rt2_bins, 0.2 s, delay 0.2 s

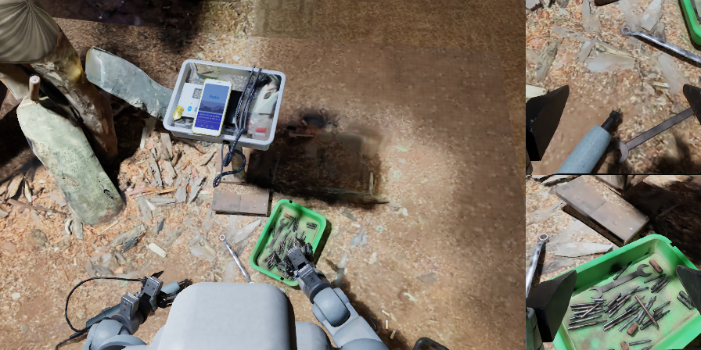R 385 -95 195, 72 37 -59, 56 -82 16, 80. L 280 259 171, 67 -38 -64, -45 -89 7, 88. Camera 5 -46 1545, 42 2 -91, 2 -100 -1

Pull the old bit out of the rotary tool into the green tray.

0 124 145 123 122 126 145 77 128 135 120 126 131 119 46
